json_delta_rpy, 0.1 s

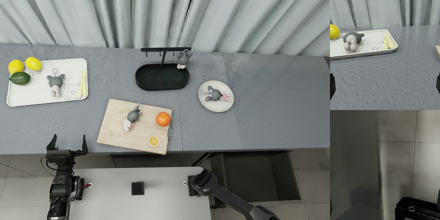R -195 -592 -209, 46 -9 -88, -89 0 -46, 103. L 182 289 71, 99 4 -11, 3 -100 -7, 106. Camera -122 -1 984, 43 -12 -89, -4 -99 12

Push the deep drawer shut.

{"right": {"position": {"x": 8.3, "y": 0.8, "z": -0.7}, "grip": 0.98}}
